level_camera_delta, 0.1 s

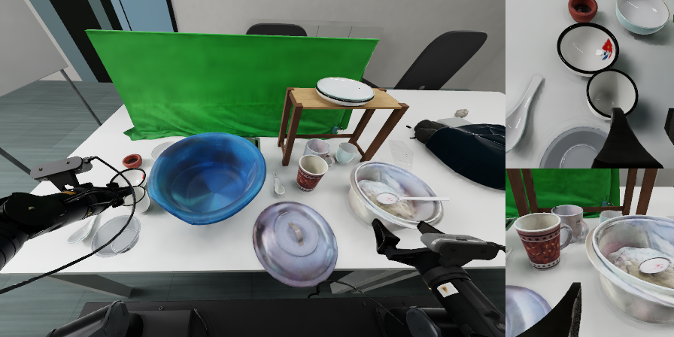R 356 374 175, 6 27 96, 100 -2 -5, 100. L -342 370 248, -16 71 68, 94 -10 33, 39. Camera 527, 2 73 68, 100 -3 0

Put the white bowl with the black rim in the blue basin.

L475512520489494490499
